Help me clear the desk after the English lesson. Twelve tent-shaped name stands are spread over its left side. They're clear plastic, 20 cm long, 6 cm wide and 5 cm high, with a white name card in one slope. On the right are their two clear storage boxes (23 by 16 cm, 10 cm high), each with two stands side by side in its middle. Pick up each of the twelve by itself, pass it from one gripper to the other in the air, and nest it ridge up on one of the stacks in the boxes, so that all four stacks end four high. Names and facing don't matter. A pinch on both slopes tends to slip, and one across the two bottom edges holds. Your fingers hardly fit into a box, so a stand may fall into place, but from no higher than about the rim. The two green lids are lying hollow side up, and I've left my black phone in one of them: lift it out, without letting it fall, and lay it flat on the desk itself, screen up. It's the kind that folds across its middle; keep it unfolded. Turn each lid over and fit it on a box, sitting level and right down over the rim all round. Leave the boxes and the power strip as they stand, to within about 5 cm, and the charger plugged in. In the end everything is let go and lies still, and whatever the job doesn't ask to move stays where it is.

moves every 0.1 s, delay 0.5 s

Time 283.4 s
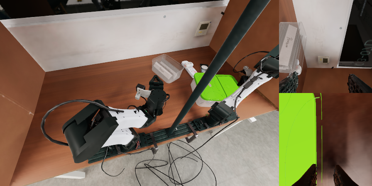C553 R691665394501594534600500496019 L520612358507502600499400502055

R499504497
R499504497
R499504497
R499495497 L500500501
R499487498 L499500501
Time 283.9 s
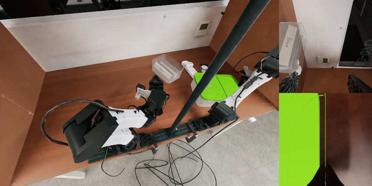C553 R690666394500594535600501497002 L520612358507502600499400502055

R500472499 L499501502
R503457501 L498501502
R509456505502500495500 L499501502
R514444510505500492500 L499501501
R514432512507500492500 L499501502
R515422514508500491500 L498501502
R516431516510500489500 L498502502
R515441515510500489500 L498502502
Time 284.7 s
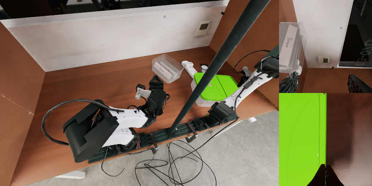C553 R687665391494596529600507496001 L520613358507502600499400502055

R509439512509500492500 L498503502499499501500
R506430511508500493500 L498503502
R508420513509500491500 L497503503
R509429513510500490500 L497502502
R496435513510499490500 L498502502
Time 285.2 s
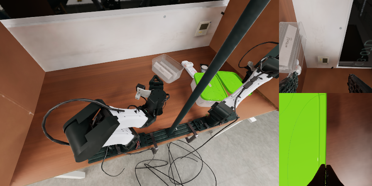C553 R688653391494596527600507496001 L520612358507502600499400502055

R481438512508499492500 L499502502
R471435512508499493500 L498502502
R476443514508499493500 L499502501
R470456514508500494500 L499502502500499500500
R463469511507501496500 L499502502
